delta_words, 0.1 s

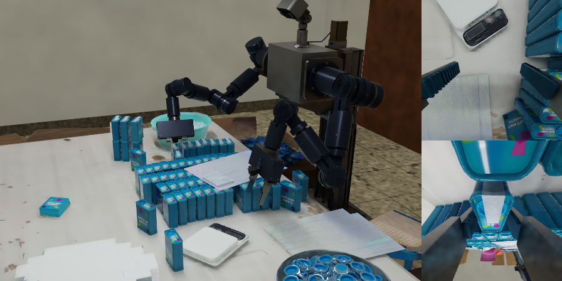R -143 776 1921, 11 86 -49, 98 0 22, 34. L 153 732 1459, -28 96 -10, -33 0 94, 91. Camera 864, 0 34 94, 100 0 0

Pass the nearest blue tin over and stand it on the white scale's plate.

R right 1 up 13 away 1 tipaway 0 close 16 L left 11 up 12 away 2 cw 4 tipleft 1 close 1
